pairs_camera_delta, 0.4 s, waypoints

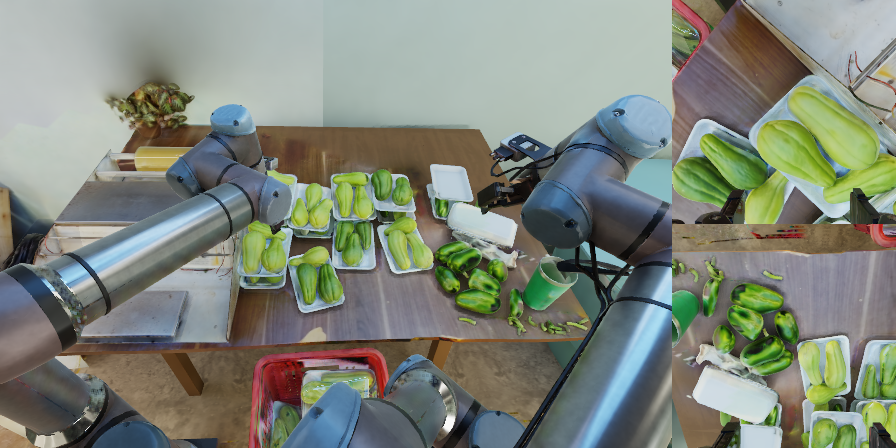R 336 -30 706, -4 27 96, -100 -3 -4, 88. L -176 -5 899, 6 61 79, -70 -54 47, 74. Camera 898, 3 -69 -72

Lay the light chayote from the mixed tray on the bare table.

L: position x=+114 y=+16 z=+113 rotation rx=-10.3 ry=+13.2 rz=+19.2 grip=+1
